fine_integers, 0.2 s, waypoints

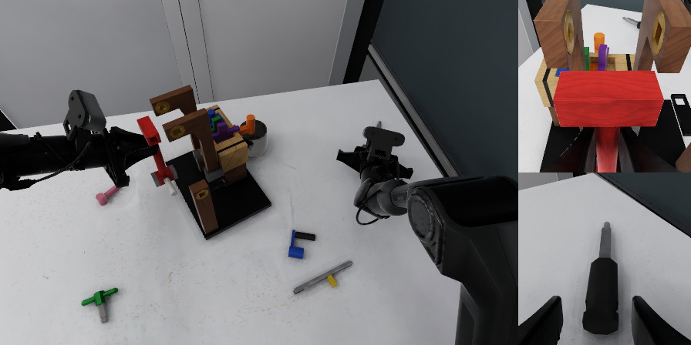R 517 -409 47, 78 -43 -45, -48 -88 0, 43. L 488 86 200, 34 -84 -42, -92 -38 1, 16. Camera 81 -54 646, 57 -9 -81, -16 -99 0
51734,-40890,4718,23927,-6193,14796,4305,48843,8567,20025,18571,-12317,11840,1569

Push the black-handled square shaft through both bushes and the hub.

52250,-41234,4197,23588,-6470,14893,4380,48751,8160,21686,18133,-12350,12139,0
